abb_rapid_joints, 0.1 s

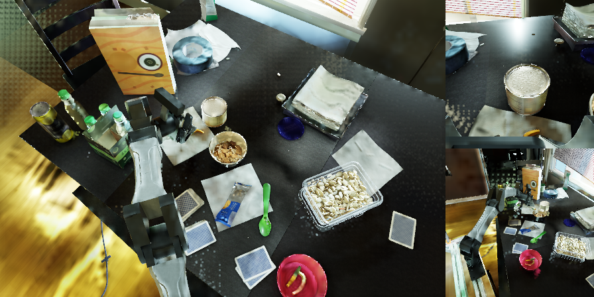R joints 35 161 142 -23 51 38, 594 276 56, 83 -37 -42, -43 -90 -3, 51. Camera 148 1 805, 46 17 -87, 31 -95 -1
MoveAbsJ [35.1,160.7,141.7,-23.5,51.3,37.6], vmax, fine, tool0;
g_MoveTo 50.6;

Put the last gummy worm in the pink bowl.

MoveAbsJ [34.0,164.9,145.3,-23.4,50.1,35.9], vmax, fine, tool0;
g_MoveTo 51.4;
